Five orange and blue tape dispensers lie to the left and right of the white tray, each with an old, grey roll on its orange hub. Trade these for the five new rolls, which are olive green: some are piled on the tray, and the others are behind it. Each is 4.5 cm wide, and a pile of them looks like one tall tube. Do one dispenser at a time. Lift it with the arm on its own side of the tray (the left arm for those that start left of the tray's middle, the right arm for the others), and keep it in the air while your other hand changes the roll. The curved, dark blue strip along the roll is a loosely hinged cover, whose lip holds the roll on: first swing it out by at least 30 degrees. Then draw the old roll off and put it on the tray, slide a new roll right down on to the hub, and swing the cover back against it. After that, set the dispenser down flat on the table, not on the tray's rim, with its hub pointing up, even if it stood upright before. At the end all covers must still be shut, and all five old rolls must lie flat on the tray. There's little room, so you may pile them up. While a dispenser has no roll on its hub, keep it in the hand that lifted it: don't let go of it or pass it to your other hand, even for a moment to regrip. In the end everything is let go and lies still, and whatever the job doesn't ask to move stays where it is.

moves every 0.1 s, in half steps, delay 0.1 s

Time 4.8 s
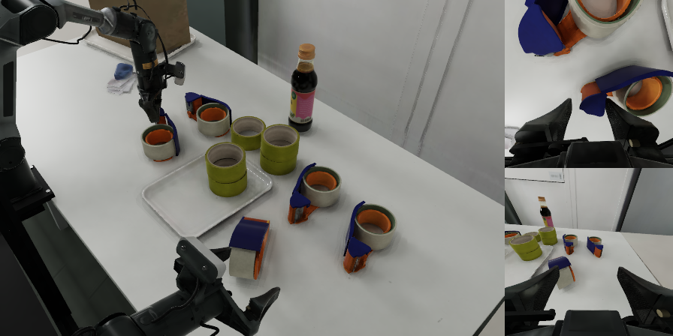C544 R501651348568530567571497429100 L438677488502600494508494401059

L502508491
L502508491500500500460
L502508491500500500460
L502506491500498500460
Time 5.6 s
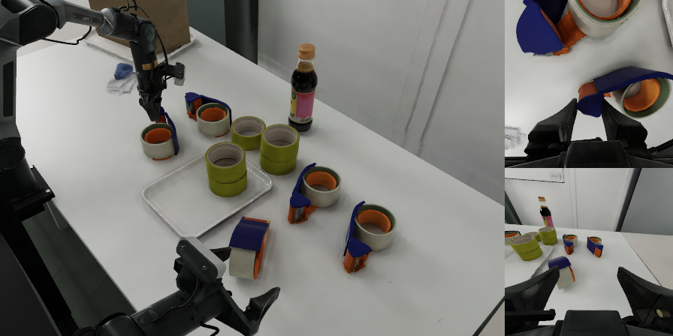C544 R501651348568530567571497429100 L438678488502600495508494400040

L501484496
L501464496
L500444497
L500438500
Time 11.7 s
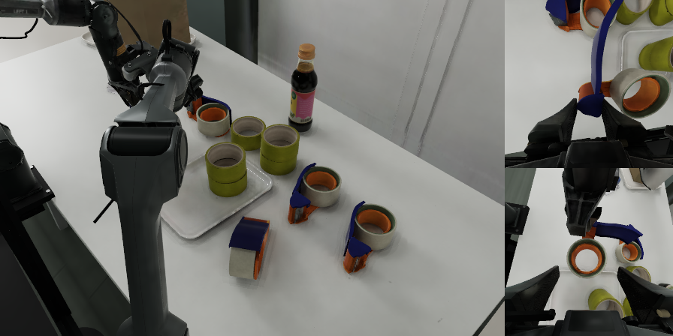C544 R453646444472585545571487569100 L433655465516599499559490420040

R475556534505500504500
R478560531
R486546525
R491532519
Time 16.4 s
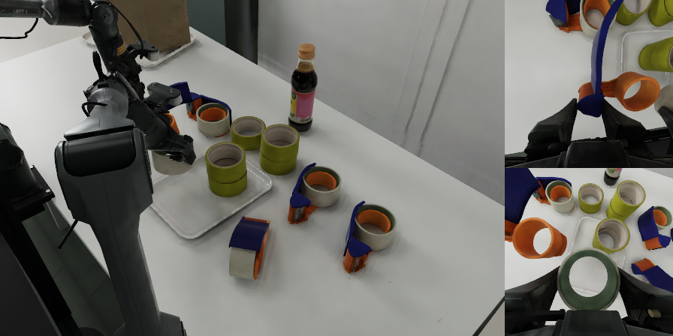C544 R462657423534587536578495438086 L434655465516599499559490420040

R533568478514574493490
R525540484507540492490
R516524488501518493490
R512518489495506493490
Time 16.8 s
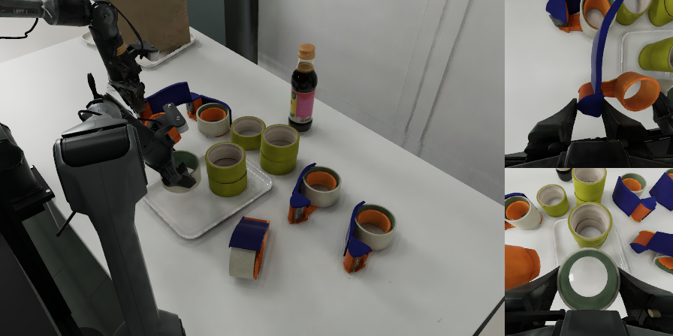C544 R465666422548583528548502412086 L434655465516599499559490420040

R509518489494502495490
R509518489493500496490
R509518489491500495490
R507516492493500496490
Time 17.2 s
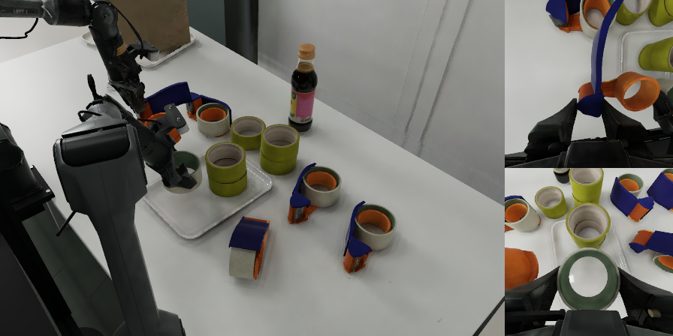C544 R465666421549583527547501412086 L434655465516599499559490420040

R505510494
R503504497
hold
hold
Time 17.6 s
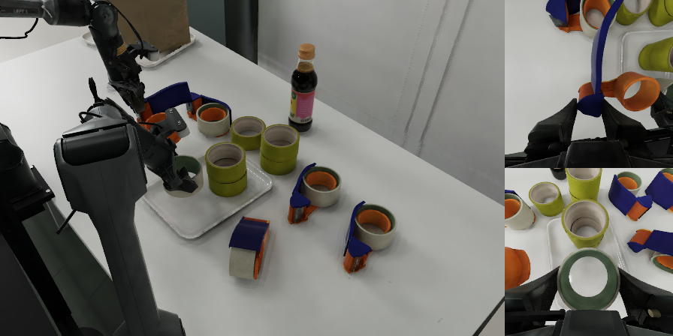C544 R466668420550583525547498412086 L434655465516599499559490420040

hold
R500510500
R500520500501498498490
R499534502
R496542505506500500490
R493542508507500501490
R493528508506500502490
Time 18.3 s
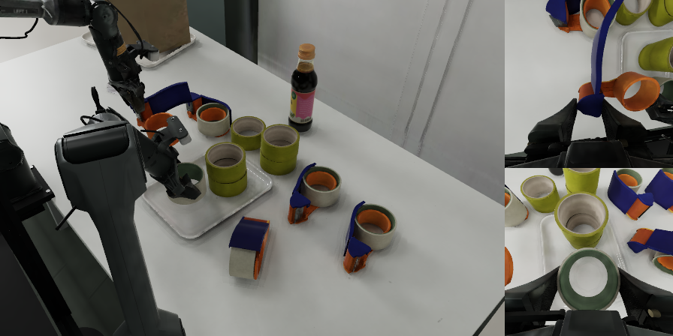C544 R467673419552582524547496412086 L434655465516599499559490420040

R493522508506498502490
R493520508506498502490
R493522508
R493522508
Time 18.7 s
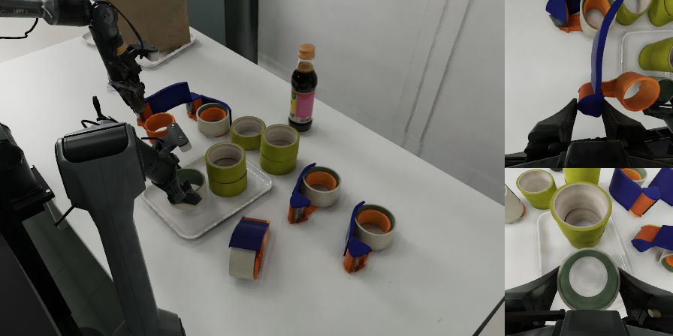C544 R467677419553581525547497412086 L434655465516599499559490420040

R492520506
R492518506
R493518505
R493512505
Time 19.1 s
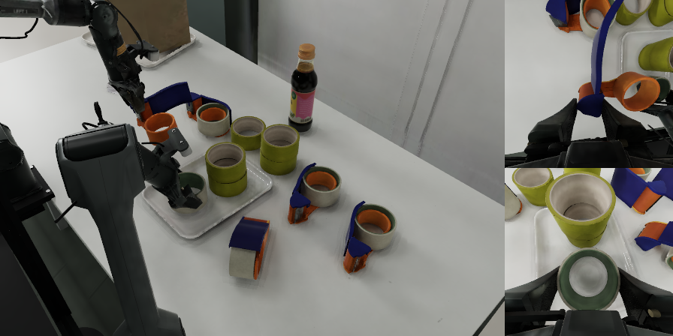C544 R467679419553581525547497412086 L434655465516599499559490420040

R493508505
R492504506
R492502506
R493502505502500504515
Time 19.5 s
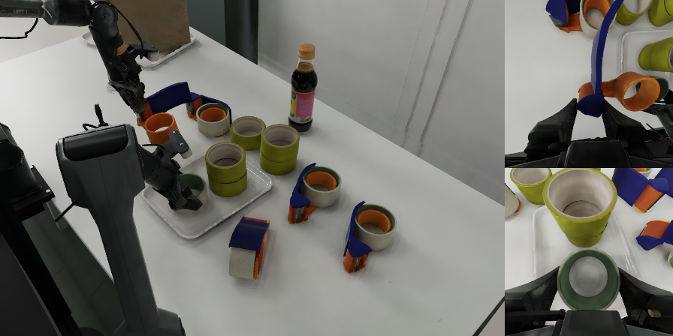C544 R467681419553581526547497412086 L434655465516599499559490420040

R492502506503500503515
R495502506503500503512
R495502503
R497500503
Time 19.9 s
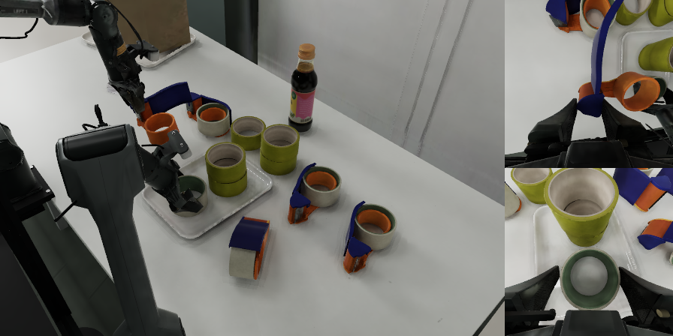C544 R467681419552581526548498412099 L434655465516599499559490420040

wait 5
R494490498
R487478494
R475452486
R468426482499500502500
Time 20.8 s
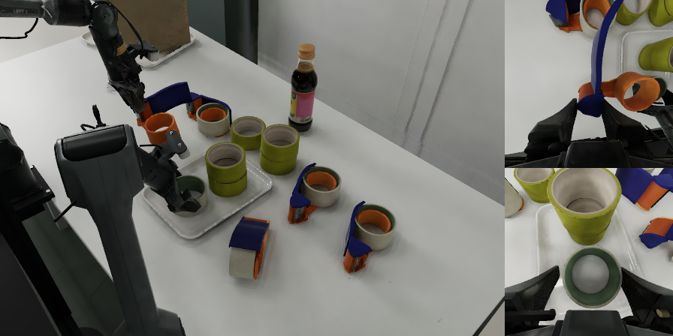C544 R466681420551581527548498412099 L434655465516599499559490420040

R490406496496478505500
R515402510493456508500
R564412524491422508500
R590432531491406511500
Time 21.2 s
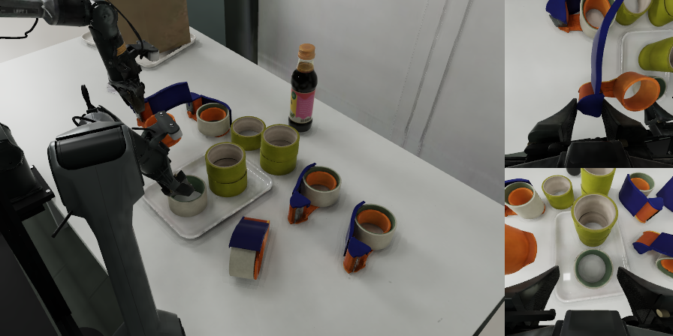C544 R462669419547583531557498418099 L434655465516599499559490420040

R580458525495420506500
R571474517502420501500
R547484510506440500500
R546488508508436499500
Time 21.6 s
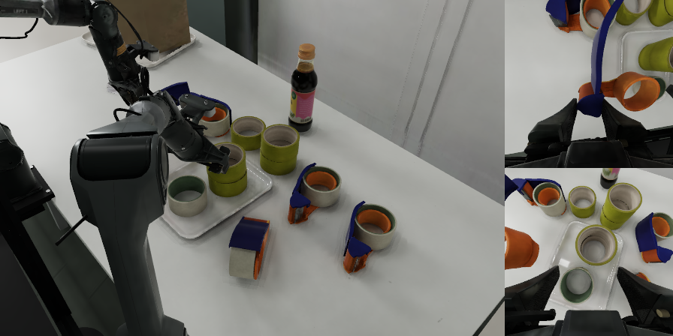C544 R477660423523587544590499456099 L434655465516599499559490420040

R545484510513446498500
R542486513517448496500
R538488515518452495500
R525490511515468495500
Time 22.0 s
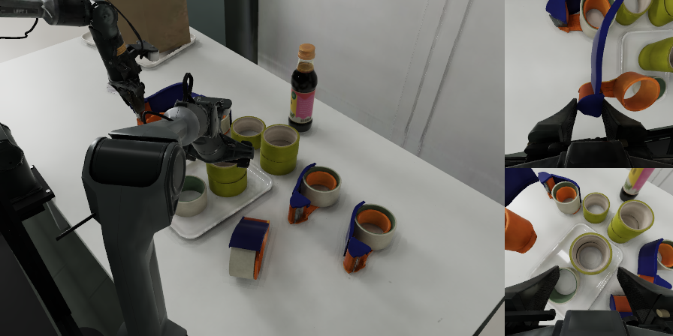C544 R484660424510585551598500482099 L434655465516599499559490420040

R512490508510484498500
R505492504507496501500
R504494501
R506494500
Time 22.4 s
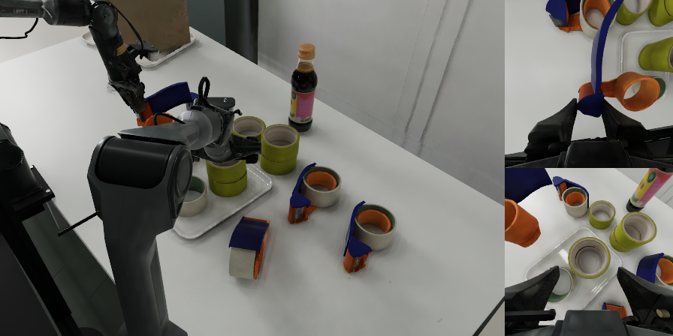C544 R486660426502582557600499497099 L434655465516599499559490420040

R507494501
R504492501
R504492501
R502494501
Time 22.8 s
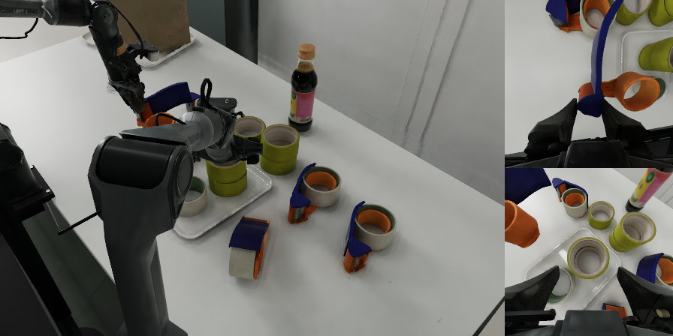C544 R486660426502582557600500496099 L434655465516599499559490420040

hold
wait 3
R499508507
R499516513500496500500
R500534527
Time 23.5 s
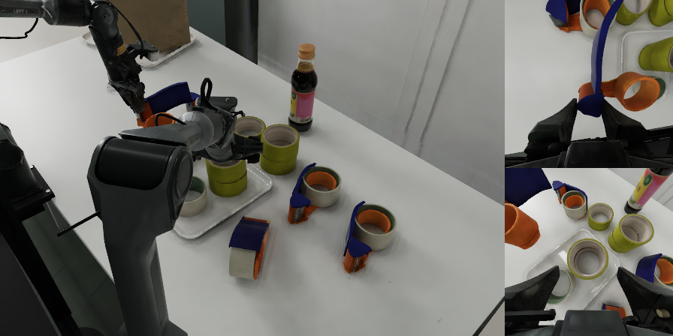C544 R487659426503581558600500496099 L434655465516599499559490420040

R498552538500494500500
R500556545
R499550547
R498532536
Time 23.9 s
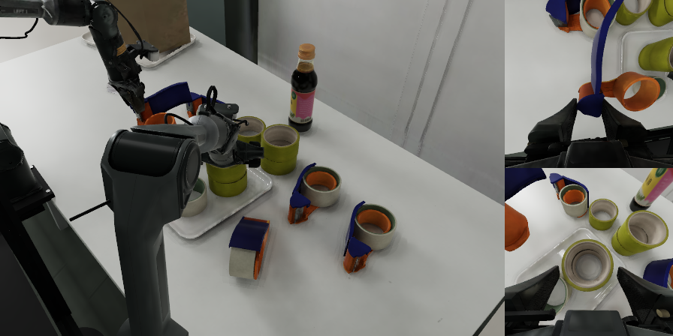C544 R487667430501581558600500498099 L434655465516599499559490420040

R496522526
R494516522
R494512519
R492508515
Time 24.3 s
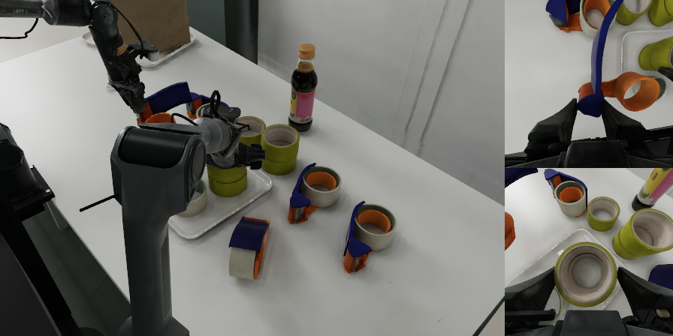C544 R488670433502581558600500498099 L434655465516599499559490420040

R492504512
R494504510
R494504510500496500460
R494504510500496500460
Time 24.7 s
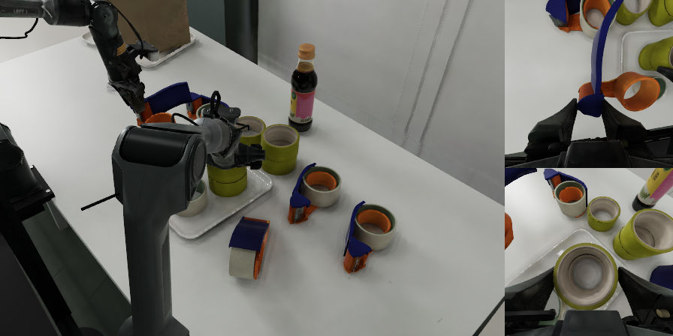C544 R488671434502581559600500498099 L434655465516599499559490420040

R495504506499498502460
R495504503499498502460
R496502499497498500460
R496488499
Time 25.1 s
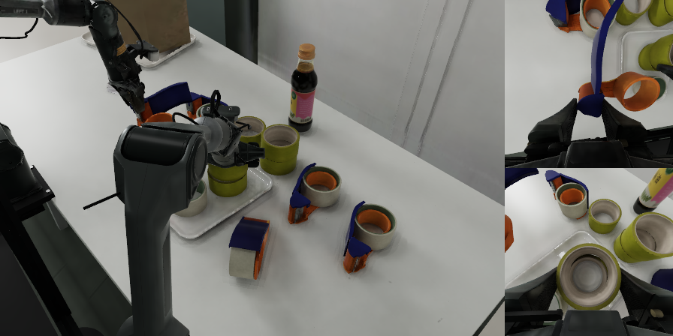C544 R488671435501581559600499499090 L434655465516599499559490420040

R497474497
R498460496
R501448498
R503454500
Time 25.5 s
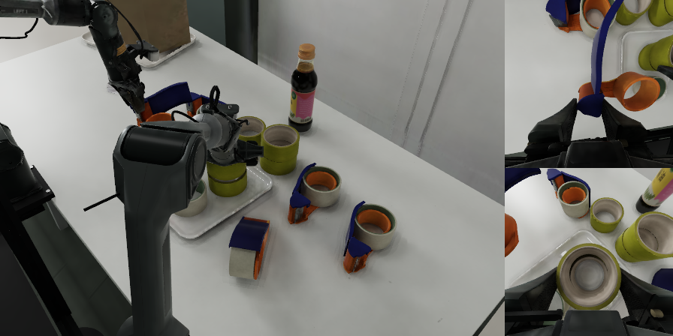C544 R487670435500582557600501499090 L434655465516599499559490420040

R504464501
R504476498
R504482498
R504482498
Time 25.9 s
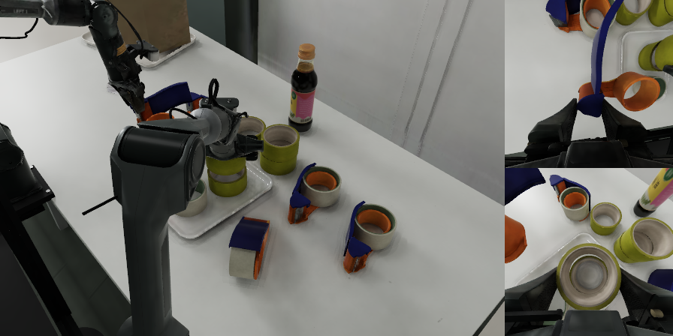C544 R487666435500582557600501500090 L434655465516599499559490420040

R503480500
R503484500
R503490500
R500494500
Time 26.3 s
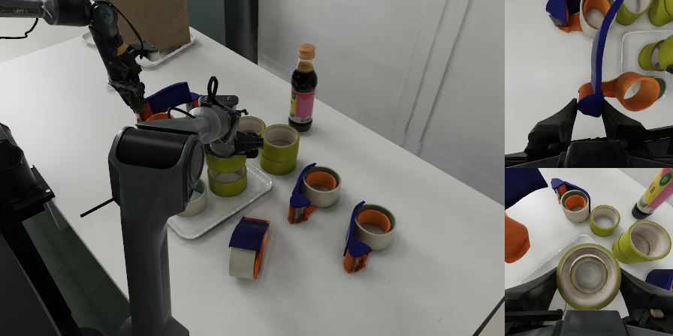C544 R487665435500582558600500500090 L434655465516599499559490420040

hold
hold
hold
hold
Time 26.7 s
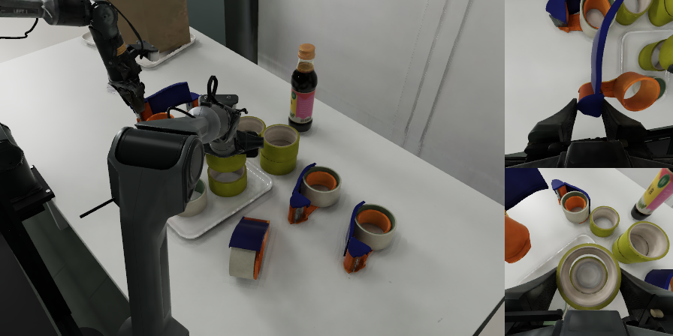C544 R487664435500582558600500500090 L434655465516599499559490420040

R490486496503488497490
R478470491502476494490
R448436483509448489490
R423410478515426489490
R396410488522410493490
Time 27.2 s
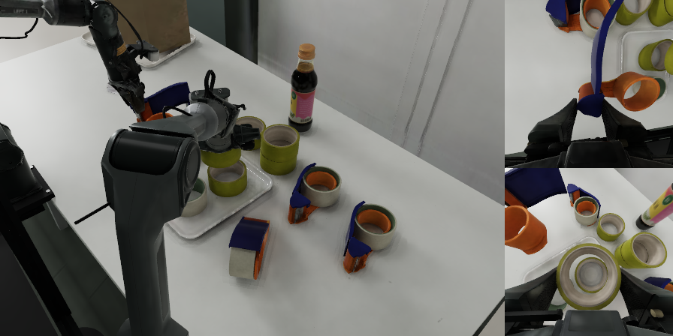C544 R482658433493580559598495518090 L434655465516599499559490420040

R378422499527404497490
R380460522521422503490
R382488540516438506490
R399512557508466507490
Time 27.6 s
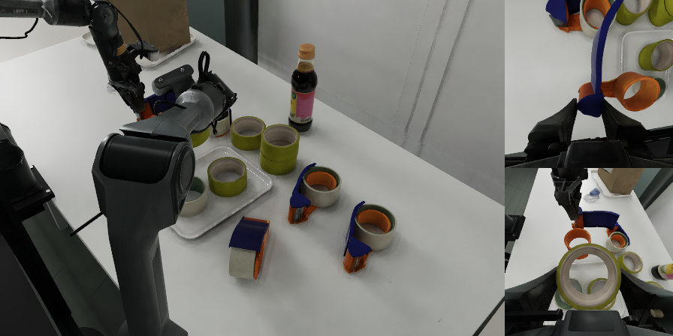C544 R465645435466572560579487560090 L434655465516599499559490420040

R413524562500482506490
R439522551496494505490
R461518541
R482516524
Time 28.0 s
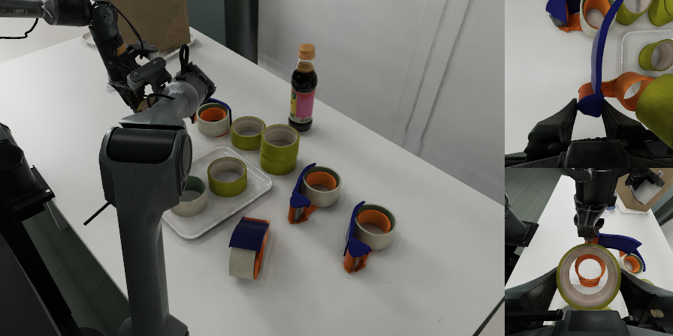C544 R451646443457570557571487569090 L434655465516599499559490420040

R497514513
R500514506
R502512504
R502514504
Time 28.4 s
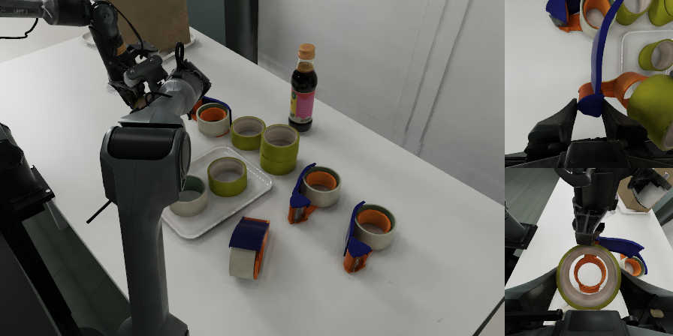C544 R449646446457570557571488569090 L434655465516599499559490420040

R502514504
R500510503
R500506503
hold
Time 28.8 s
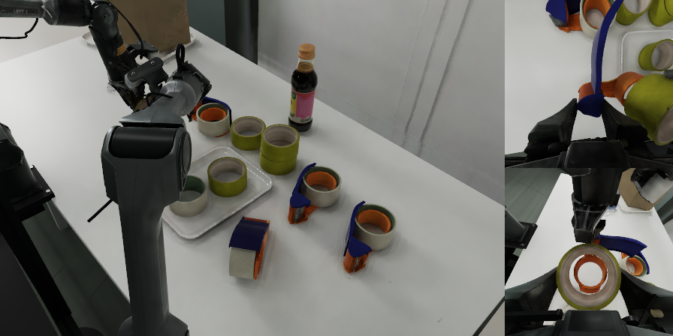C544 R449648446457571556571489570090 L434655465516599499559490420040

hold
hold
hold
hold
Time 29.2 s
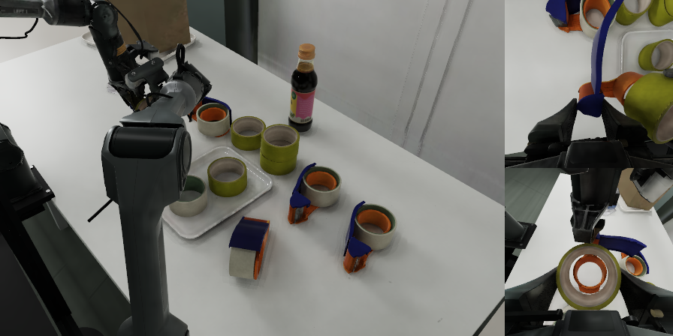C544 R449648446457571556571488569090 L434655465516599499559490420040

hold
R502500501
R499502504
R499502507
R496502510
R494502510
R494504510
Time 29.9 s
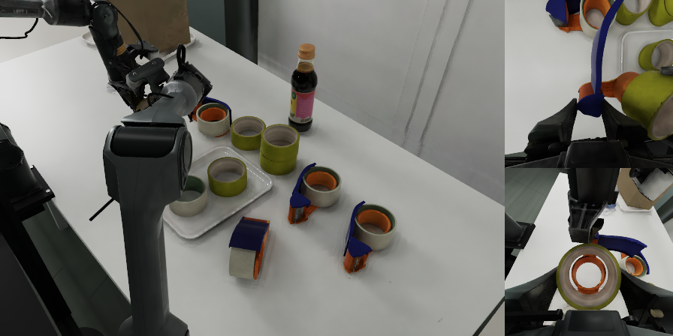C544 R450649447457571556571489569090 L434655465516599499559490420040

R493506508
R498510506497502497490
R500514506494502495490
R502522504489502488490
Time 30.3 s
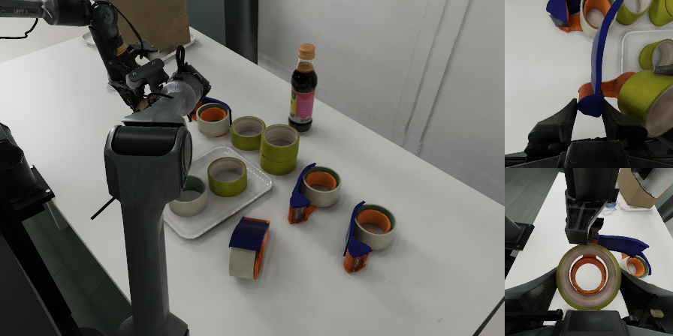C544 R449650448457571556572490568090 L433655465516599500559490420040

R503528503485502484490
R504526501486500485490
R504524498488500487490
R504520498489500488490
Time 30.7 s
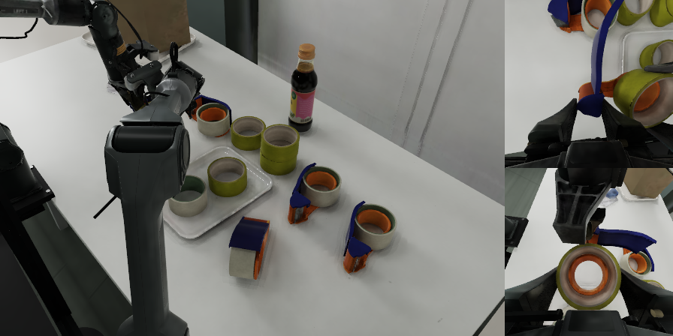C544 R449654449463577551573490568090 L433655466516599500560490420040

R504520498489500488490
R504520498489500488490
R504518498492500491490
R504514498494500492490
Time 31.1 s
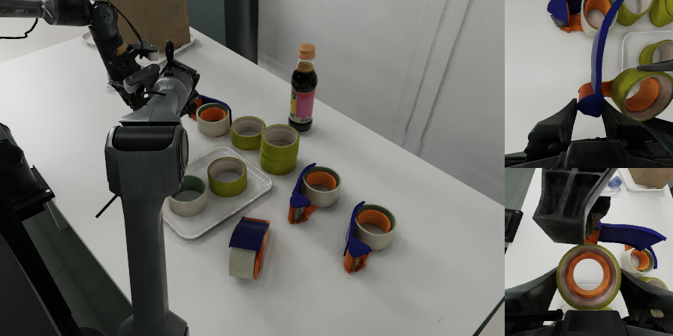C544 R449657449467582548573490568090 L433655465516599500560490420040

R503510497495498496490
R503504497
R503504497
R501504498
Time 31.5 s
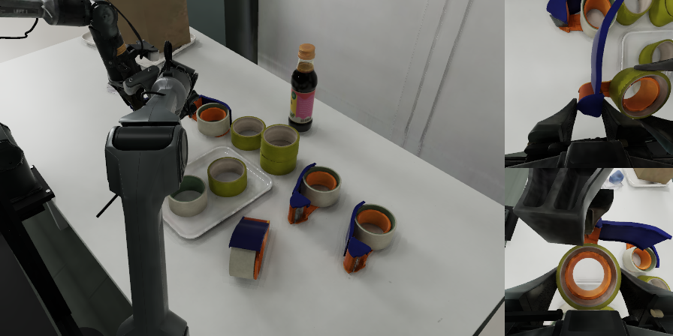C544 R449658449469583546573490568090 L433655465516599500559490420040

R501504498
hold
hold
hold
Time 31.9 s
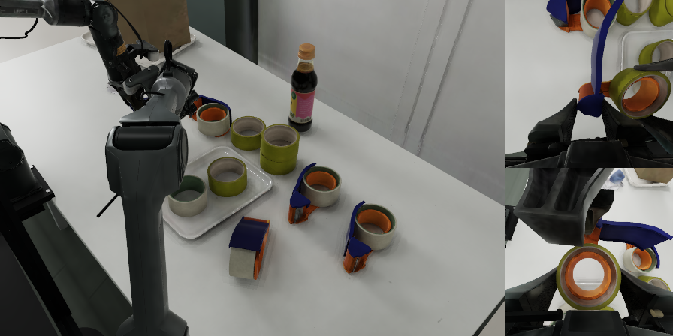C544 R449658449468583546572490568090 L433655465516599500559490420040

hold
R501502498500500497514
R501502498500500497511
R501502498500500500510
hold
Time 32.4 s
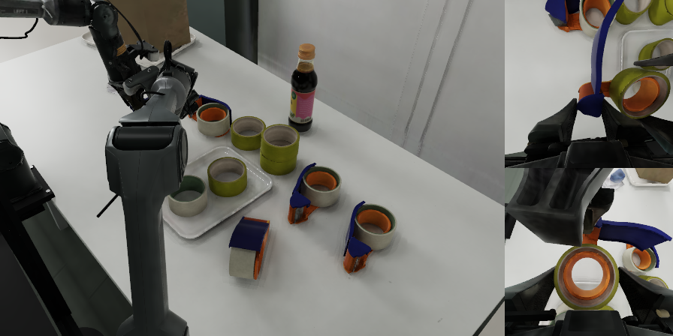C544 R450658449469584546572489569099 L433655465516599499559490420040

hold
hold
R501490493
R505482488
R514460472
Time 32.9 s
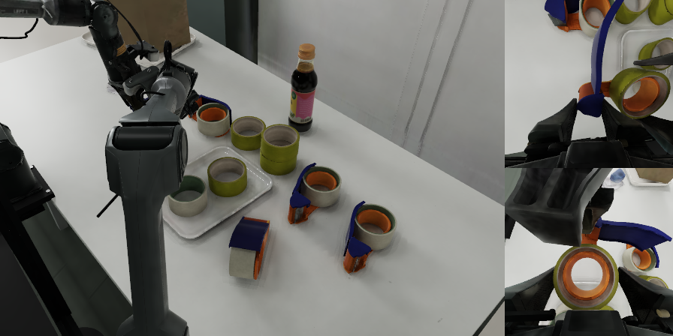C544 R450658449469584545572489569099 L433655465516599499559490420040

R526436459
R543418439 L498496517511502496490
R555414426 L498492533519508493490
R560422414 L494478567544520486490
